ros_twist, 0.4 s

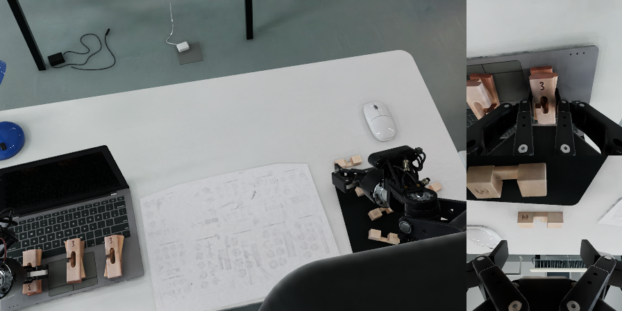R 466 -278 56, 74 7 -67, -9 100 0, 88. L 335 469 28, 25 -2 -97, 3 100 -1, 31. Camera 85 72 964, 44 -7 -90, -16 -99 0

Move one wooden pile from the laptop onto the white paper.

right_twist: {linear: {x: 0.000, y: 0.000, z: 0.000}, angular: {x: 0.00, y: 0.00, z: 0.00}}
right_gripper: {position: 0.088}
left_twist: {linear: {x: 0.001, y: 0.004, z: 0.004}, angular: {x: 0.01, y: 0.00, z: -0.08}}
left_gripper: {position: 0.015}
